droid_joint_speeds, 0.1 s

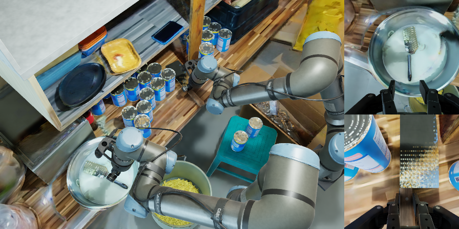R joints -57 -125 -97 -32 82 34, 687 -68 28, 33 1 -94, -5 -100 -3, 26. L joints -56 -85 -121 -49 96 9, 462 477 189, 19 23 -95, 44 -89 -12, 50. Camera 26 530 1263, 41 -30 -86, -60 -80 0

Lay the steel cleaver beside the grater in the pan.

[0.20, 0.53, -0.47, -0.09, -0.05, 0.19, 1.00, 0.00, 0.00, 0.00, 0.00, 0.00, 0.00, 0.43]
